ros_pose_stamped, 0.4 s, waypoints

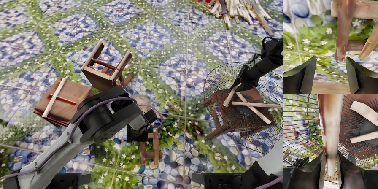R 397 -461 324, 8 10 -99, -61 -78 -13, 20. L 180 24 110, -2 3 -100, 2 -100 -3, 57. Camera 67 1 875, 47 0 -88, 0 -100 0
right_pose: {position: {x: 0.3967, y: -0.4614, z: 0.3238}, orientation: {x: -0.943, y: 0.326, z: -0.024, w: 0.059}}
right_gripper: {position: 0.0200}
left_pose: {position: {x: 0.1799, y: 0.0236, z: 0.1099}, orientation: {x: -1.000, y: -0.011, z: 0.011, w: 0.014}}
left_gripper: {position: 0.0567}

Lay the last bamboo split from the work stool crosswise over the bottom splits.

right_pose: {position: {x: 0.3167, y: -0.3396, z: 0.3809}, orientation: {x: -0.997, y: 0.063, z: -0.027, w: 0.038}}
right_gripper: {position: 0.0000}
left_pose: {position: {x: 0.2444, y: 0.1406, z: 0.2257}, orientation: {x: -1.000, y: 0.023, z: 0.006, w: 0.004}}
left_gripper: {position: 0.0568}
